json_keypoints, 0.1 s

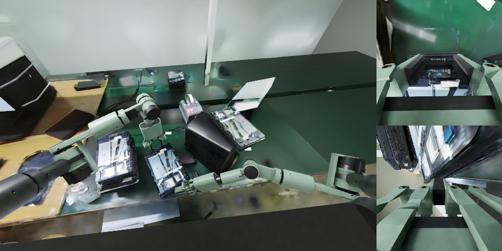R 353 17 89, 5 87 -49, -6 -49 -87, 0. L 605 128 98, 3 1 -100, 40 -92 0, 51. Base. Head -6 48. Camera 105 -4 810, 66 -7 -75, -10 -99 0
{"right": {"points": [346.9, -86.8, 147.9, 353.2, 22.2, 97.2, 352.1, 12.4, 79.8]}, "left": {"points": [601.4, 126.3, 218.3, 618.8, 95.4, 98.3, 590.8, 160.2, 98.3]}, "base": [0.0, 0.0, 0.000], "head": [-0.104, 0.835]}

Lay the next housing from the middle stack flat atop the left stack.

{"right": {"points": [347.3, -85.6, 166.3, 353.6, 23.7, 116.1, 352.5, 13.7, 98.3]}, "left": {"points": [602.1, 126.4, 235.4, 619.6, 95.4, 115.5, 591.7, 160.5, 115.5]}, "base": [0.0, 0.0, 0.001]}
